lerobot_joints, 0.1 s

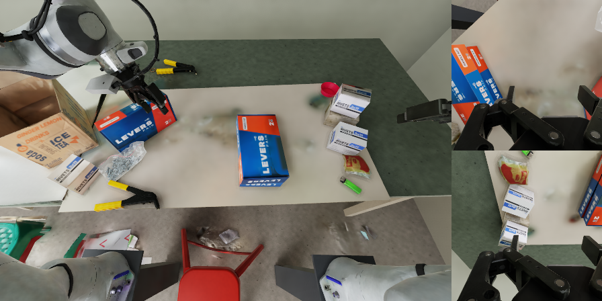R joints 10 -65 -17 -161 -17 124 3, 346 -434 374, 45 -1 -89, -1 100 -1, 88. L joints -18 2 12 -123 -23 114 30, 487 243 227, -20 -34 -92, 40 83 -39, 88. Camera 71 0 702, 50 1 -87, 2 -100 -1
{"right_j1.pos": 9.9, "right_j2.pos": -64.8, "right_j3.pos": -16.7, "right_j4.pos": -160.9, "right_j5.pos": -17.4, "right_j6.pos": 123.8, "right_j7.pos": 3.4, "right_grip.pos": 100, "left_j1.pos": -18.4, "left_j2.pos": 1.9, "left_j3.pos": 11.5, "left_j4.pos": -123.0, "left_j5.pos": -23.4, "left_j6.pos": 114.0, "left_j7.pos": 29.7, "left_grip.pos": 100}

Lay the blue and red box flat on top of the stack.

{"right_j1.pos": 9.9, "right_j2.pos": -64.8, "right_j3.pos": -16.7, "right_j4.pos": -160.9, "right_j5.pos": -17.4, "right_j6.pos": 123.8, "right_j7.pos": 3.4, "right_grip.pos": 100, "left_j1.pos": -17.4, "left_j2.pos": 2.9, "left_j3.pos": 12.4, "left_j4.pos": -120.4, "left_j5.pos": -18.6, "left_j6.pos": 113.1, "left_j7.pos": 35.4, "left_grip.pos": 100}
